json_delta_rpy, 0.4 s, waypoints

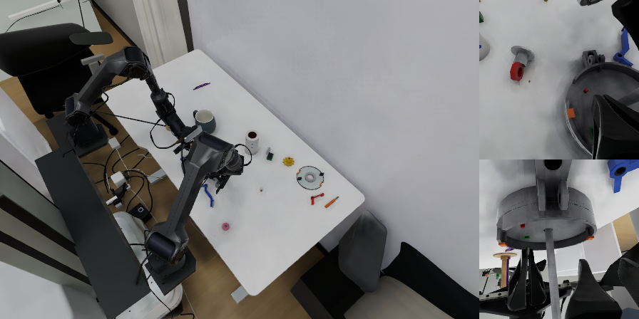R 242 -24 80, -40 68 -62, -89 -44 10, 35. L 304 37 57, 11 -76 -65, -99 -15 1, 1. Camera -2 -611 1095, 34 43 -84, 78 -62 0

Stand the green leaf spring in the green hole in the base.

{"right": {"position": {"x": -0.5, "y": 0.2, "z": -0.5}, "rotation": {"roll": 0.4, "pitch": -0.5, "yaw": 0.4}, "grip": 0.36}, "left": {"position": {"x": -0.1, "y": -0.7, "z": -5.7}, "rotation": {"roll": 0.3, "pitch": 0.1, "yaw": 0.3}, "grip": 0.00}}
